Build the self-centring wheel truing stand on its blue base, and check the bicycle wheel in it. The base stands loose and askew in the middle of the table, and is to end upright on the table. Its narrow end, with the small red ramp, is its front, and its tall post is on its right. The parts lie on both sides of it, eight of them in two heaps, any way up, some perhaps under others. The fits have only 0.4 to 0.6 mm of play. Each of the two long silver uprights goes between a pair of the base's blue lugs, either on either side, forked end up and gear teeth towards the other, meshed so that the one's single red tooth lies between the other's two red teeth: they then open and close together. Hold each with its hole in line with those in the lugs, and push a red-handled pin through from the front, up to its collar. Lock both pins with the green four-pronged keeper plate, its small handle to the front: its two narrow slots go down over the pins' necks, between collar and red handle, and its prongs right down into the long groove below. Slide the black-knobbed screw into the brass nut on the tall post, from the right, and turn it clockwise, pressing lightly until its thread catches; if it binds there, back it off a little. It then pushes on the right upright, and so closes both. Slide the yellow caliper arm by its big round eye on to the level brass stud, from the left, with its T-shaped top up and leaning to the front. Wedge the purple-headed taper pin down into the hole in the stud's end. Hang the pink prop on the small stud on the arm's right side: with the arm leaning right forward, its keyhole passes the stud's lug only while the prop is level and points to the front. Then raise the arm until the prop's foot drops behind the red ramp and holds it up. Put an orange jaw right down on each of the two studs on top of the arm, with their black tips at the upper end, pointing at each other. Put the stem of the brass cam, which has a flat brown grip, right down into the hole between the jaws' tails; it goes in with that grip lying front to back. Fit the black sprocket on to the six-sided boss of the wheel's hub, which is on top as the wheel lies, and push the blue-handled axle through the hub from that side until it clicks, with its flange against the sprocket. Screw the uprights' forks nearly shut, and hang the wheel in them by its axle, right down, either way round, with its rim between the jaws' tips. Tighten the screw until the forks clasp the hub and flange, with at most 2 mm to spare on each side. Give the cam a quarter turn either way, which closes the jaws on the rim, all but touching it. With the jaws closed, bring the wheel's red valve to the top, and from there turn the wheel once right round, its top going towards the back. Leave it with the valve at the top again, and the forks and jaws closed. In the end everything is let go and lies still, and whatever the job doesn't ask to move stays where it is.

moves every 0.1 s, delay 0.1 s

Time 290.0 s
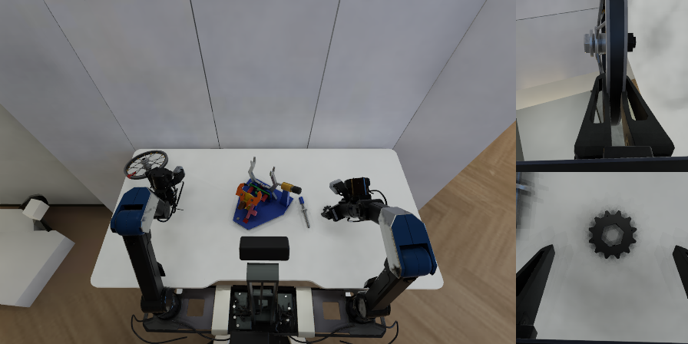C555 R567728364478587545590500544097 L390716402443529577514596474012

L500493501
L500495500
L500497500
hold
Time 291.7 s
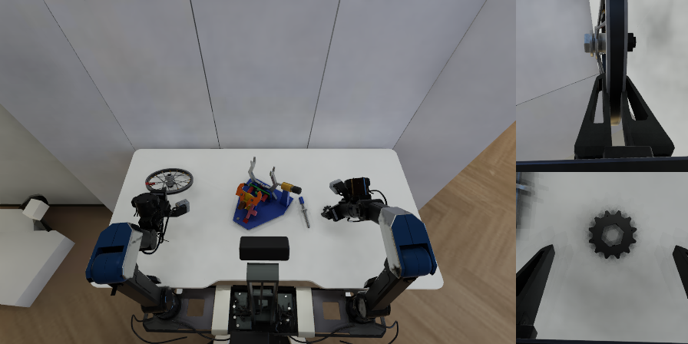C555 R567728364478587545590500544097 L412714376500543590489589457012

L520492470497517501490
L520493470496518501490
L520493470496518501490
L519491472498518501490
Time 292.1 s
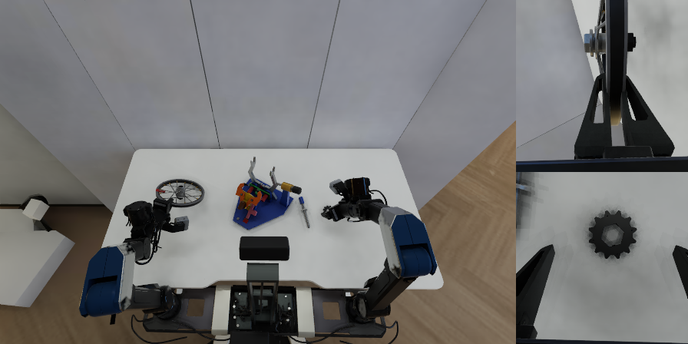C555 R567728364478587545590500544097 L421713365523550584476586455012

L520492471497518501490
L520494471496518501490
L521494471496518501490
L521495472496518501490
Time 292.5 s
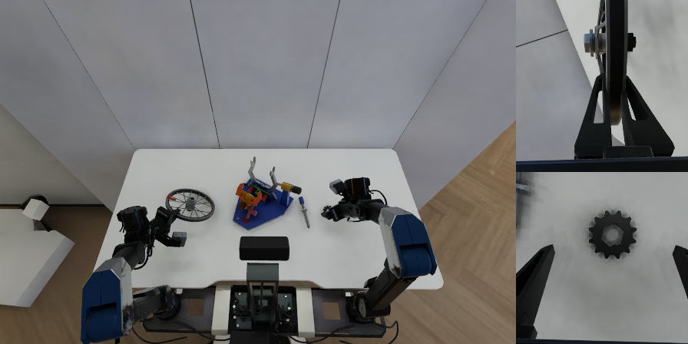C555 R567728364478587545590500544097 L429712353543555572463583459012

L522496471495519500490
L522496471494519500490
L519497473494517500490
L513497483496511500490
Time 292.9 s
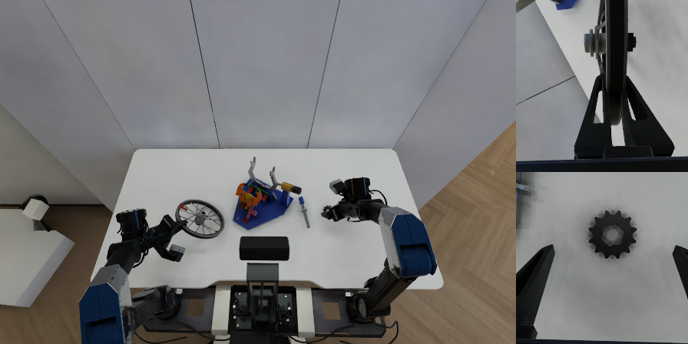C555 R567728364478587545590500544097 L437710342558559555452580465012

L512500486497509499490
L513501485497510499490
L513502484495510499490
L509501490497506499490
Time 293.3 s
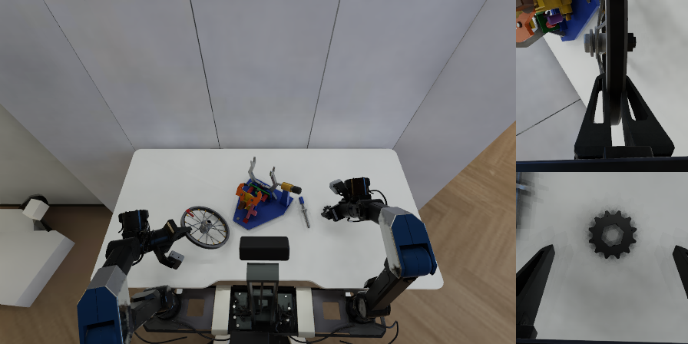C555 R567728364478587545590500544097 L441710336564561546447579468012

L506504494498504499490
L505506494498504499490
L505508493497504499490
L504506495497503499490
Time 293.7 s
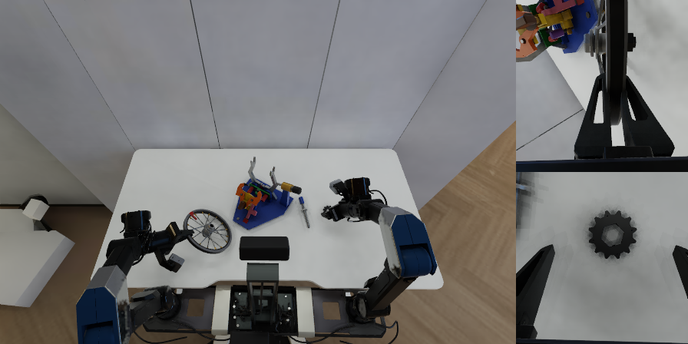C555 R567728364478587545590500544097 L442711335566562543446579470012

L503507496497502499490
L503508497497501499490
L503510498
L502509498
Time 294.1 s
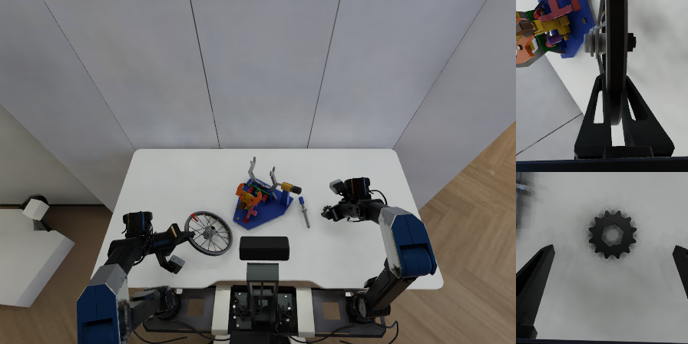C555 R567728364478587545590500544097 L443713334566562542445579471012

L501506497
L501504497
L501504497497500499490
L501504497497500499490
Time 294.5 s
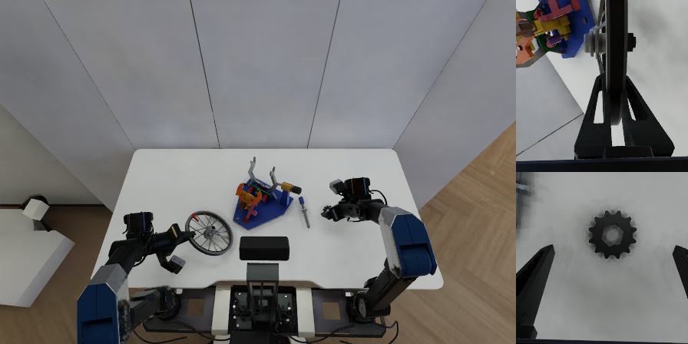C555 R567728364478587545590500544097 L443713335566561543445579472012

L501504497
L501503497
L501503497
L500503498
L500502498
L500502498
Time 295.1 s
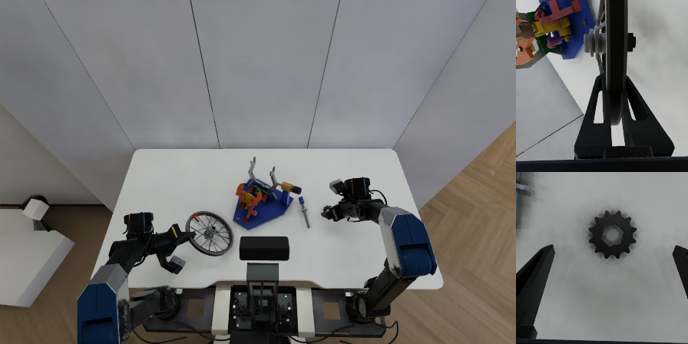C555 R567728364478587545590500544097 L443714334567561542446579471012

hold
hold
R499500500500507500500
R498500499500514500500
R496500499500516500500
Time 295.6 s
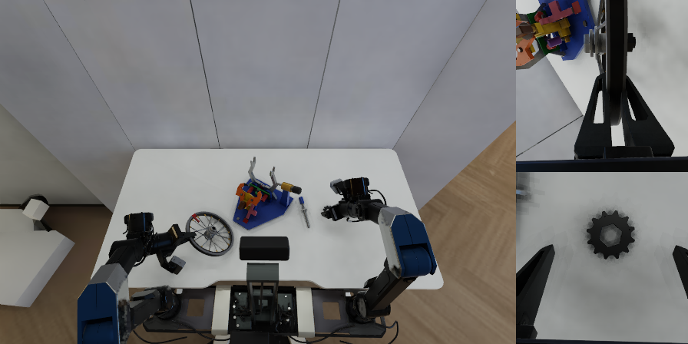C555 R567728365483587547594500534097 L443714334567561542446579471012

R496500498500517500500
R496500498500517499500
R496500498500516499500
R496500498500516500500
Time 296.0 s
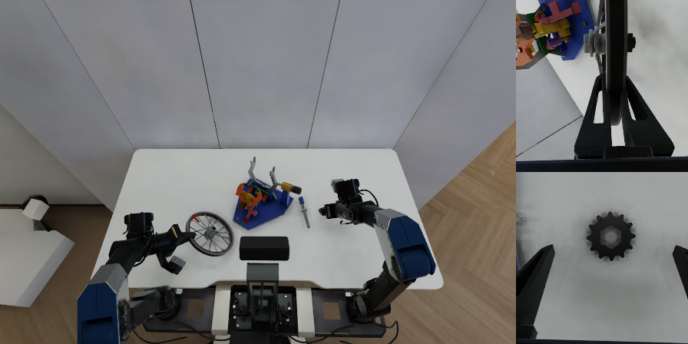C555 R566728364496587549600500508097 L443714334567561542446579471012

R497501498500517500500
R498500499500510499500
R498501499
hold
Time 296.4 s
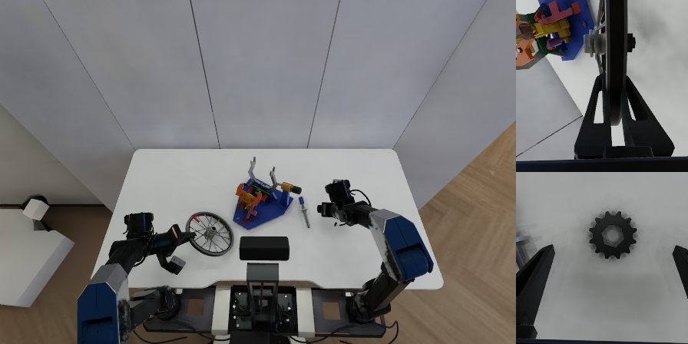C555 R565728364503586550600500493097 L443714334567561542446579471012

hold
hold
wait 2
R501508502500500501464
R501516504500499501464
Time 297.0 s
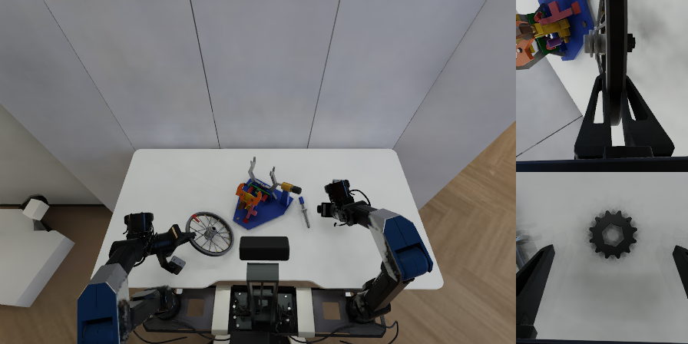C555 R565728364503586550600500493084 L443714334567561542446579471012

R502521504499499500477
R503522503498500500495
R502519503
R502517503
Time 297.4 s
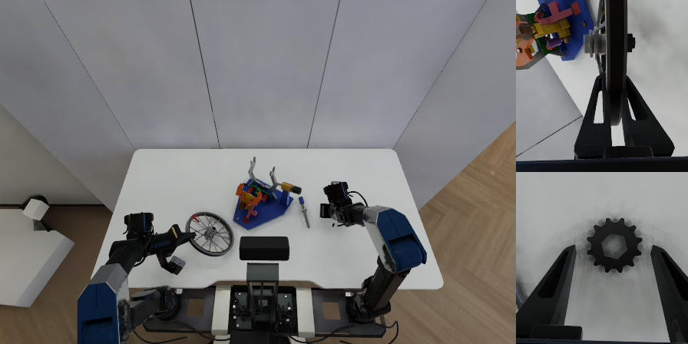C555 R566735366503587550600500494061 L443714334567561542446579471012

R501511501
R501505500
R501501499500500500460
R501500500500500500460
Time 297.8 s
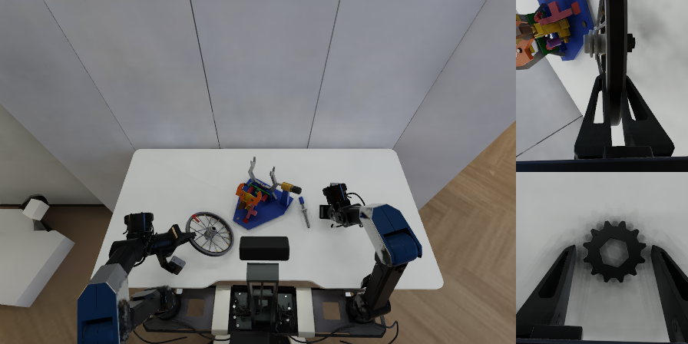C555 R566738367503587549600500494048 L443714334567561542446579471012

R501500500500500500460
R501500500500500500460
R500500500500500500460
R500500500500500500460
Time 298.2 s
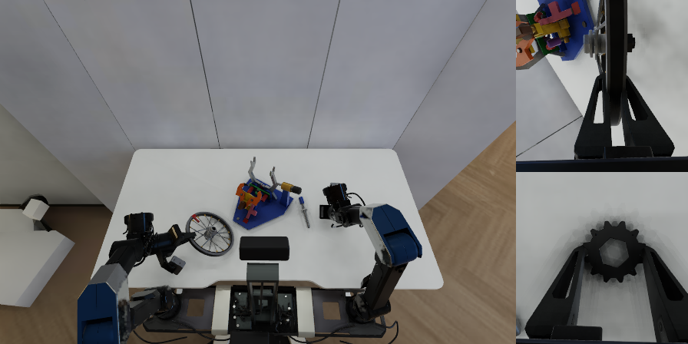C555 R566738367503587549600500494047 L443714334567561542446579471012

R500495500
R500490500
R500484500
R499478502
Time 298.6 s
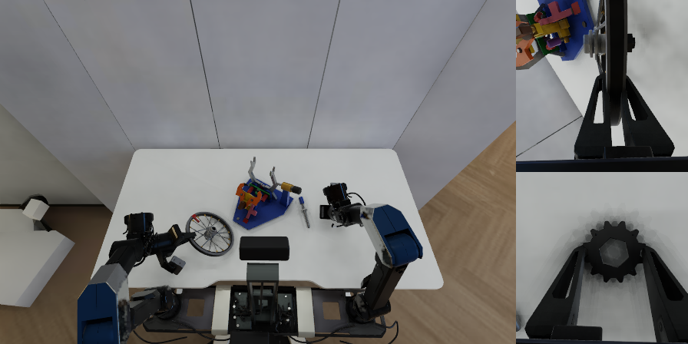C555 R566736366504588548600499493047 L443714334567561542446579471012

R499473503
R499471503
R500480503
R500490502
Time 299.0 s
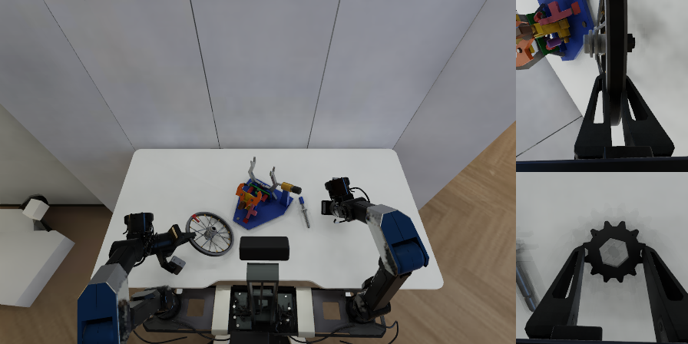C555 R566727367503587549600500494047 L443714334567561542446579471012

R500497500
hold
hold
R499498501
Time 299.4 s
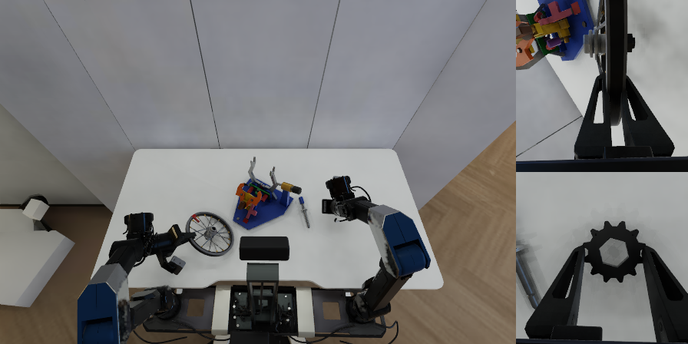C555 R566727367503587549600500493047 L443714334567561542446579471012

hold
hold
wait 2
R486496495500499502490
R472492490499498505490
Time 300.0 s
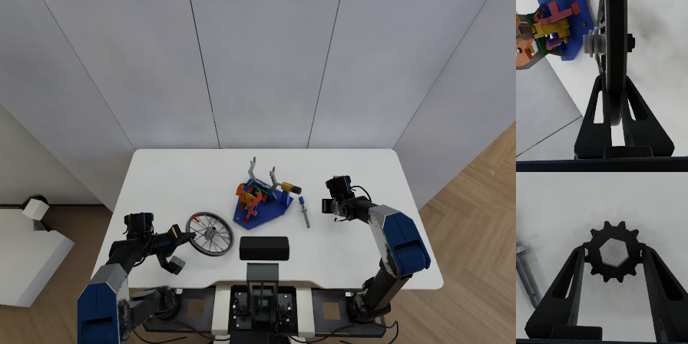C555 R565727367503587549600500493047 L443714334567561542446579471012

R464489489498496506490
R464489489498496505490
R463491489498497505490
R464492489498497505490
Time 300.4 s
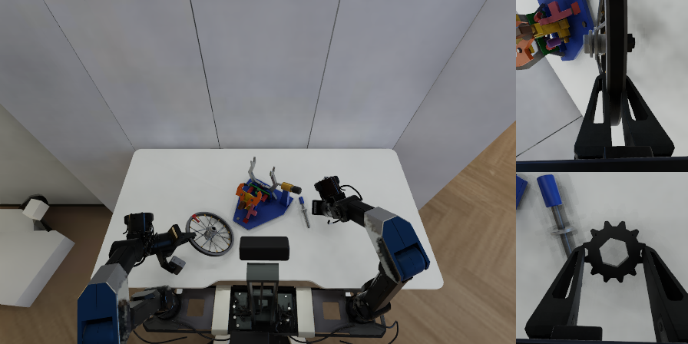C555 R551723362494588546600509496047 L443714334567561542446579471012

R464492490497496506490
R463492490497497506490
R465493491497497505490
R464495490497496505490
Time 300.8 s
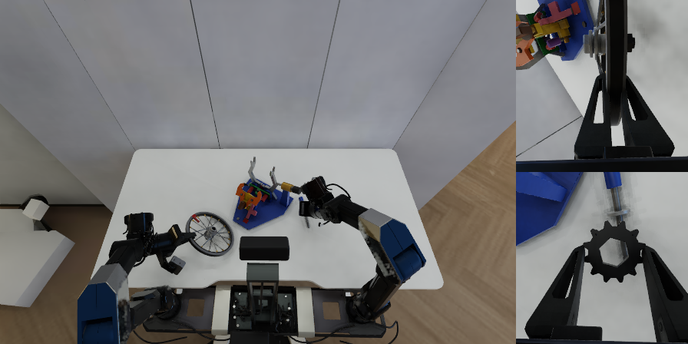C555 R538719358485589543599517499047 L443714334567561542446579471012

R463496490497497506490
R463496490497497506490
R463497490497497505490
R462497491497497505490
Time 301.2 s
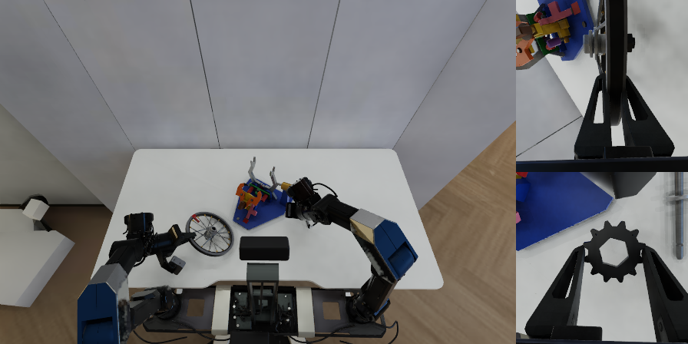C555 R524716355476589540597526501047 L443714334567561542446579471012

R463498491497496505490
R463498491497497506490
R463499491497497506490
R464499492497497505490
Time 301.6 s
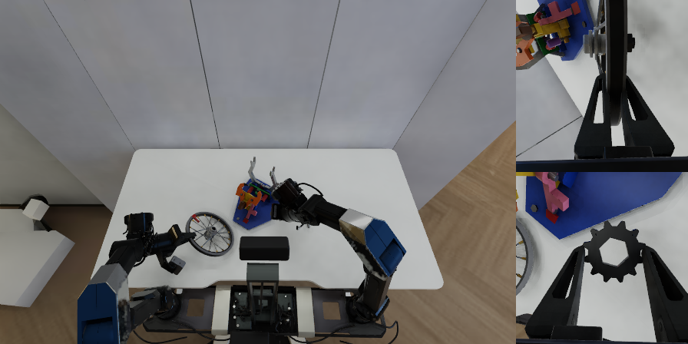C555 R510715352467587535594534503047 L443714334567561542446579471012

R463500492497497505490
R461501492497497506490
R463501492497497505490
R463502493498497505490
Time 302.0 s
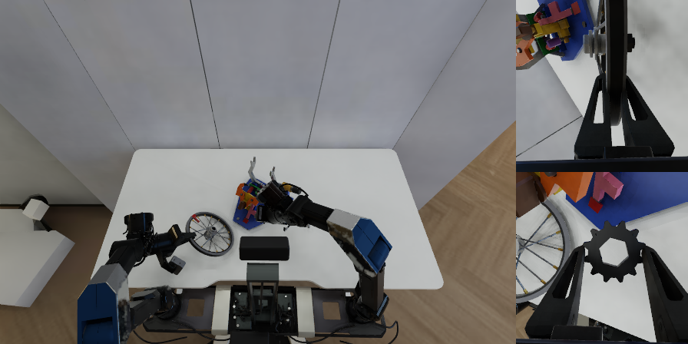C555 R496714349459586531591542505047 L443714334567561542446579471012

R461501493498497506490
R462503492497497506490
R461503493497498506490
R461503494498498505490
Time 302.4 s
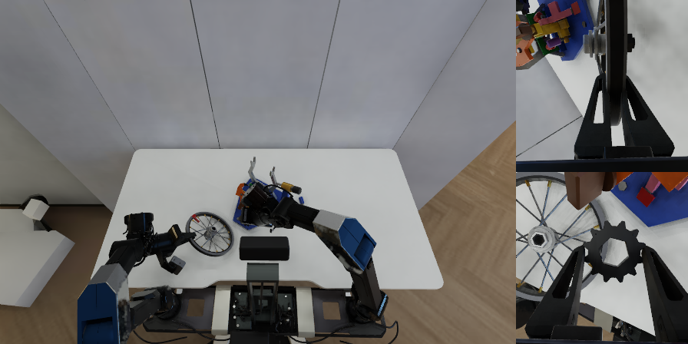C555 R482713347451583527587549505047 L443714334567561542446579471012

R462504493498497505490
R465505493498497504490
R470506494498498504490
R474505495498499503490
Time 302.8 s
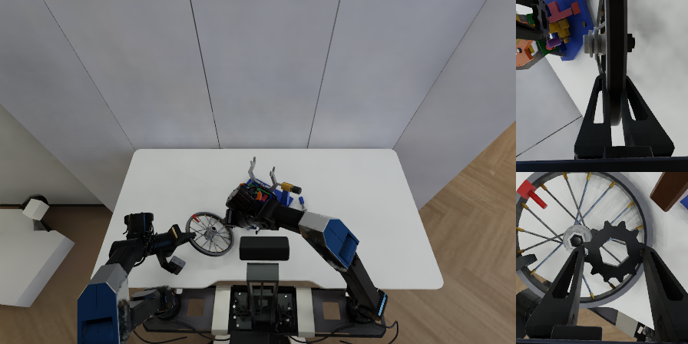C555 R469714344445580523583555507047 L443714334567561542446579471012

R480505496498499502490
R486504497
R490506497499499501490
R491506497
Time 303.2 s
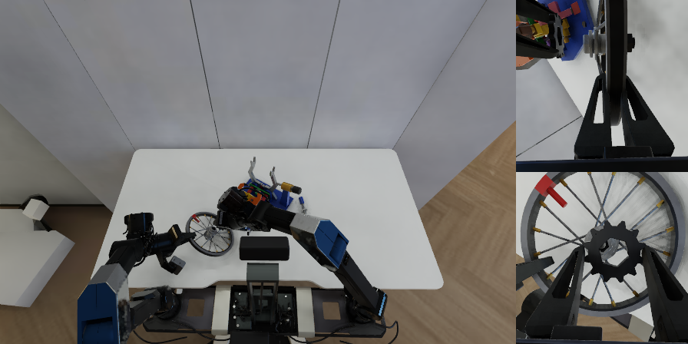C555 R464714343443579521582557507047 L443714334567561542446579471012

R490506497
R490506498
R491506498500500501490
R492507497
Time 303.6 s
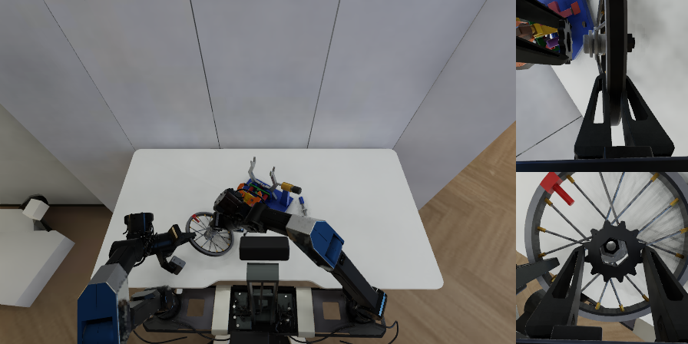C555 R460715343441578521581558507047 L443714334567561542446579471012

R493506497
R496506498
R498504500
R499502501
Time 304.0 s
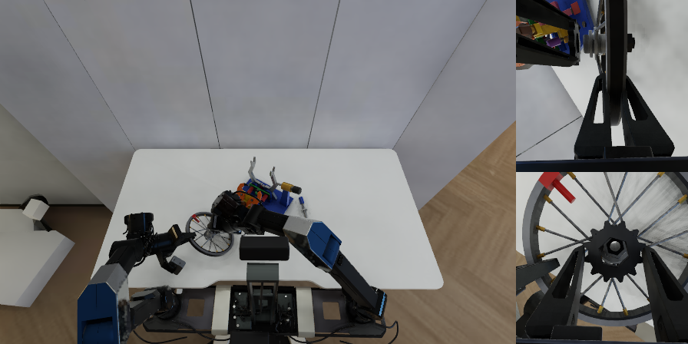C555 R459716342441578520581559507047 L443714334567561542446579471012

R499502501
R499502500
hold
hold
hold
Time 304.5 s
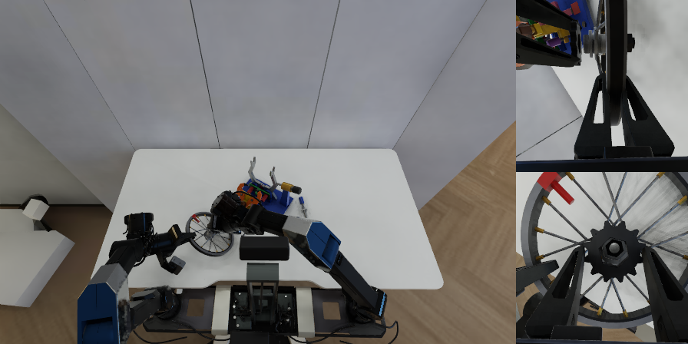C555 R459717342441578521581559507047 L443714334567561542446579471012

hold
R500501501502498500490
R501501502505497500490
R502503501503498500490
R501503499
R499501499
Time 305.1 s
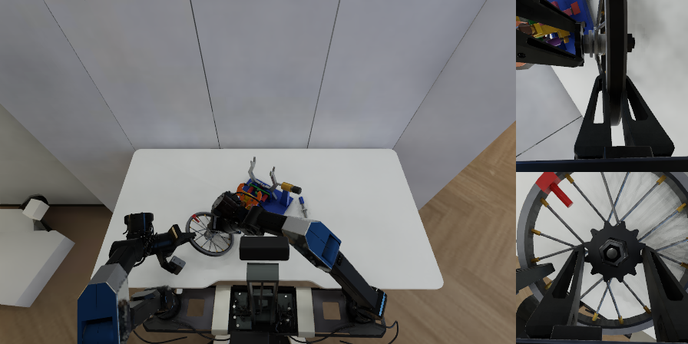C555 R458718343441578522581558511047 L443714334567561542446579471012

R499501498
R498504497
R497506497
R498505498
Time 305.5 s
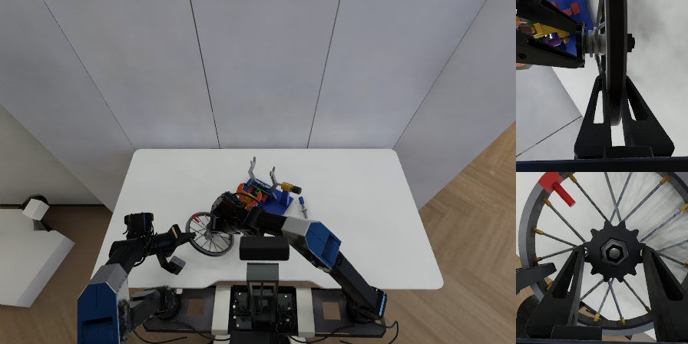C555 R458718343440577523580559511047 L443714334567561542446579470012

R499505497
R499506497
R499505497
R499505497
R500500500500500500490
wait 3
R501498501
R503495502
R504495502
R504495501499499500490
R505496499498498499490
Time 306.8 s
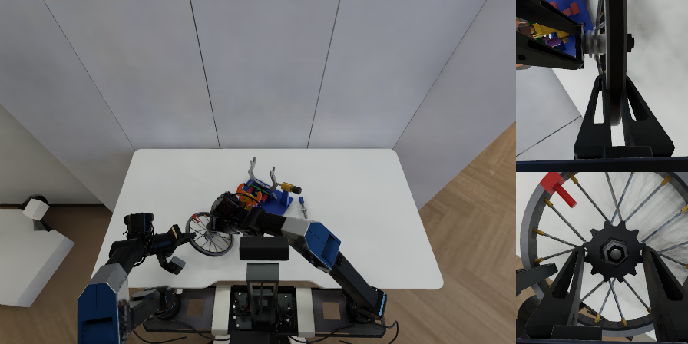C555 R458718342440577522580559511047 L443714334567562542446579470012

R503498499
R501499500
R500500501
R500501501
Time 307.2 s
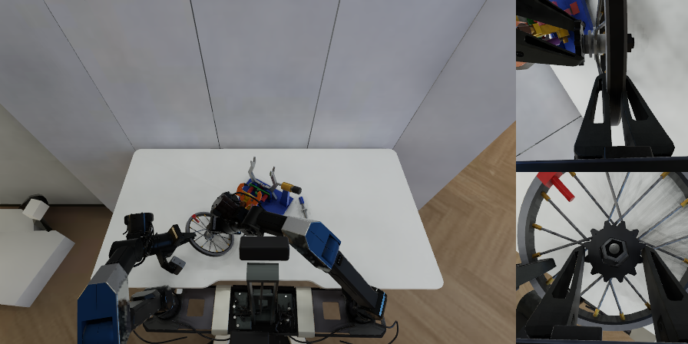C555 R458718342441578520580558512047 L443714334567562542446579470012

R498503500
R497505499
R497505498
hold
